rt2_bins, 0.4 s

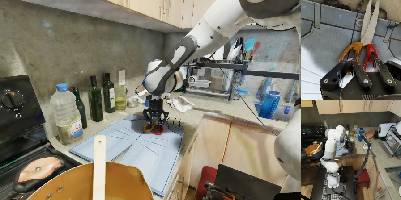R 522 -237 28, 0 0 -100, -97 -26 0, 37. Camera 201 372 432, 47 -81 -34, -86 -51 1

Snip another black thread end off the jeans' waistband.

0 127 131 131 128 128 127 254
